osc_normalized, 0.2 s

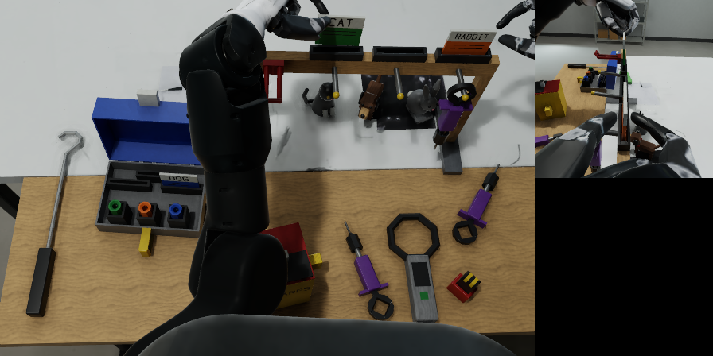R 630 -247 288, -3 96 -29, 100 4 4, 14, tips 8 109 156, 7 146 172, 0 109 113, -18 110 112, -34 114 112. L 621 -17 308, 21 -84 -49, 98 20 8, 3, tips 15 102 165, 16 132 170, 13 100 115, 31 105 113, 47 106 109. Camera 103 25 872, 45 3 -89, 7 -100 0

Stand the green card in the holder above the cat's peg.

[0.000, 0.000, 0.000, 0.000, 0.000, 0.000, 0.60, 0.000, 0.000, 0.000, 0.000, 0.000, 0.000, 0.000, 0.000, 0.000, 0.000, 0.000, 0.000, 0.000, 0.000, 0.000, -0.007, -0.010, 0.005, -0.002, -0.004, -0.010, 1.00, 0.000, 0.000, 0.000, 0.000, 0.000, 0.000, 0.000, 0.000, 0.000, 0.000, 0.000, 0.000, 0.000, 0.000, 0.000]
